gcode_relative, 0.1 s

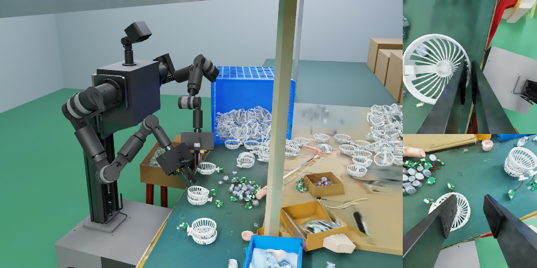R 420 -275 118, 64 -14 -76, -21 -98 0, 37. L 357 -36 80, 11 -33 -94, -95 -31 0, 6. Camera 959 -1611 856, -33 88 -34, 94 35 0

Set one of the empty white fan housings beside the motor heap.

T1 G91 G1 X0.0 Y0.0 Z0.0 A0.0 B0.0 C0.0 S37.0
T2 G91 G1 X-0.2 Y-0.8 Z-3.5 A0.1 B0.0 C-0.5 S0.4
